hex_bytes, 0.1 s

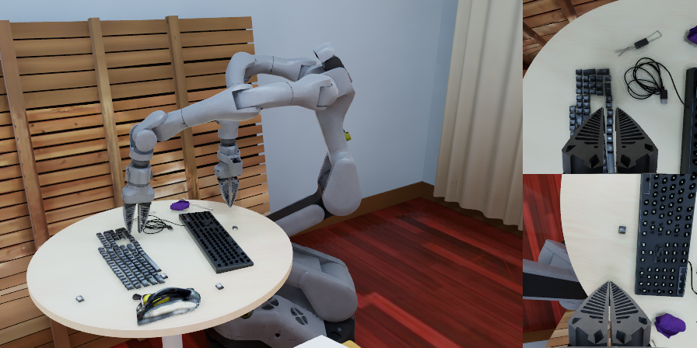R -123 768 1770, 0 100 0, -91 0 -42, 0. L -431 759 1535, -17 98 5, 86 13 49, 27. Base. Camera 809, 0 34 94, 100 0 0

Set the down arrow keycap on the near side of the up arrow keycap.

800800800800800800FFF8057EA80C800800800C47800800800
